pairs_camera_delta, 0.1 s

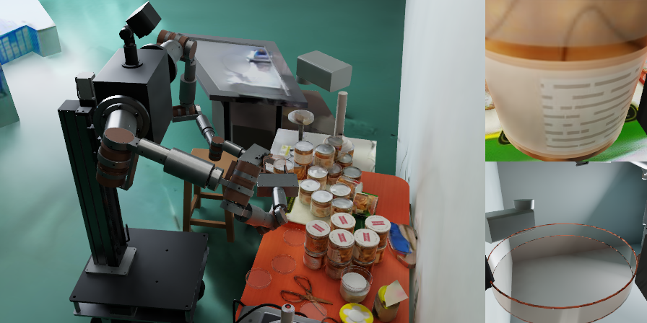R 120 30 1857, -2 -52 86, -100 0 -2, 68. L 133 35 2069, 85 43 -31, -50 49 -71, 71. Camera 1330, 0 -83 -56

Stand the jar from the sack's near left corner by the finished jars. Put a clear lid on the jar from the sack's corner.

R: position x=-2 y=-2 z=+0 rotation rx=+0.2 ry=-0.3 rz=+0.0 grip=-4 | L: position x=+2 y=-3 z=+0 rotation rx=-0.2 ry=-0.4 rz=-0.4 grip=-14
